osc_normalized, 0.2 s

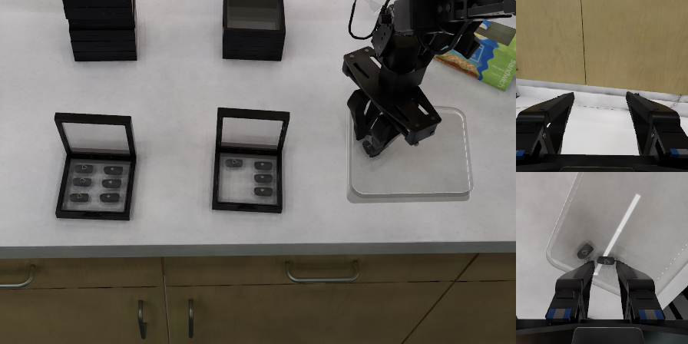R 460 -317 18, -7 -2 -100, -95 -31 8, 28. L 292 313 488, 99 7 10, 7 -100 -2, 65. Camera 1 0 701, 53 -19 -83, -21 -97 9

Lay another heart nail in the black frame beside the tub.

[-0.009, 0.002, -0.008, 0.000, 0.000, 0.000, 0.22, 0.000, 0.000, 0.000, 0.000, 0.000, 0.000, -1.00]
